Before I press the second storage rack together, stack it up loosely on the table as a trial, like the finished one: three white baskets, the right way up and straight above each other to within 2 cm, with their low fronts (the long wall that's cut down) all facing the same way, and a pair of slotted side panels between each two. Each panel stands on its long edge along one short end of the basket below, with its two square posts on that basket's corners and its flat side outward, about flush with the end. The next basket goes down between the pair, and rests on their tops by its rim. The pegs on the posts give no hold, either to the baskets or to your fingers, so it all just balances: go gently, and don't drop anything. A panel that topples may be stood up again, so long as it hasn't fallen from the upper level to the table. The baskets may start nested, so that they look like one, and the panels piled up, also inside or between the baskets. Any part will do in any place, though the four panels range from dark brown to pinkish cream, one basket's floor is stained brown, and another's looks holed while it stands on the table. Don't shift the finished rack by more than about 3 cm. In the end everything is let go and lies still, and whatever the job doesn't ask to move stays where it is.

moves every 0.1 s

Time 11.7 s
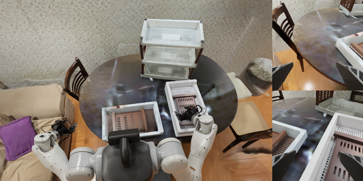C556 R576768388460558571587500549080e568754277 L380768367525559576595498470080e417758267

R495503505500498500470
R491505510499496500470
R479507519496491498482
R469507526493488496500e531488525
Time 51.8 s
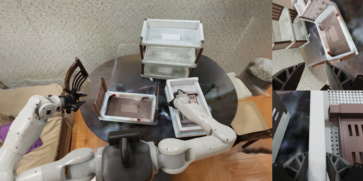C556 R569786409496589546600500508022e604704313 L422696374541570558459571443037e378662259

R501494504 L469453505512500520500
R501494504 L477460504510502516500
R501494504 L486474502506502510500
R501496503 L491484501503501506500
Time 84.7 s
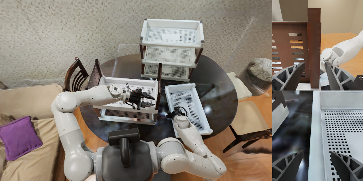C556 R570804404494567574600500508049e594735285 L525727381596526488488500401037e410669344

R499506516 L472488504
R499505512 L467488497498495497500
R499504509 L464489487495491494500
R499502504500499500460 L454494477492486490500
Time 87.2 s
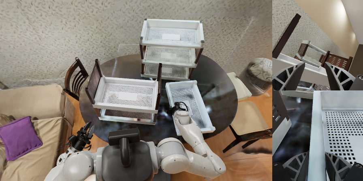C556 R569794408493567574600500509022e594735287 L429736350552468579567458439037e388709235

hold
hold
R501491501
R503484502
R506468504500501499490
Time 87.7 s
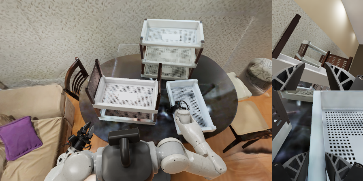C556 R570789408494567574600500508022e595734287 L429735350552468579567458439037e388710235

R507458504500502499490
R507446507501502500490
R506444506501502500490
R505441507501502500490
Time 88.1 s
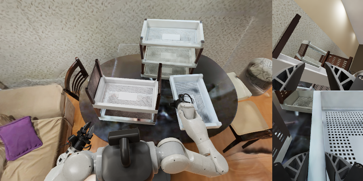C556 R574769410497568573600500504022e597731289 L429735350552468579567458439037e388710235

R503440507501502500490
R502438508e511484517
R500436509503502500490e515475520
R500438507502501498490
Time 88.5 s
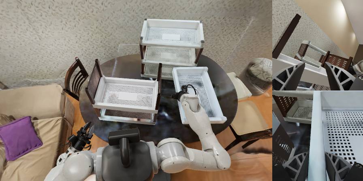C556 R574747412498568573600501501022e600725295 L429735350552468579567458439037e388710235

R498438506
R496436506502500498490e520449518
R495434506e522431514
R493437504501500496490
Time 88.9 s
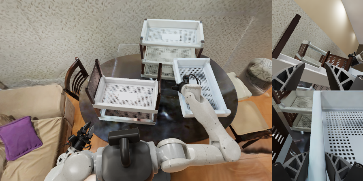C556 R570723413497567574600503501022e606707302 L429735350552468579567458439037e388710235

R492439503501500497490
R488440502501500497490
R486440501501499497490
R481442500501498496490
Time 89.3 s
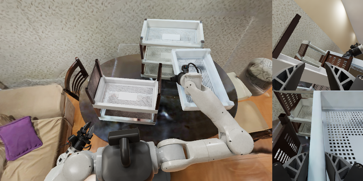C556 R564701413496567574600502503022e606680304 L429735350552468579567458439037e388710235

R478444499501497497490
R472449497500496497490
R469452497500495498490
R463457496501493498490
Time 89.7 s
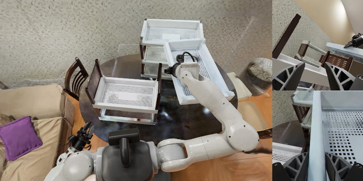C556 R551681411492567574599501510022e600660304 L429735350552468579567458439037e388710235

R460461494501491498490
R455468492500489499490e477464497
R452472492500488499490e477467497
R450479490501486498490
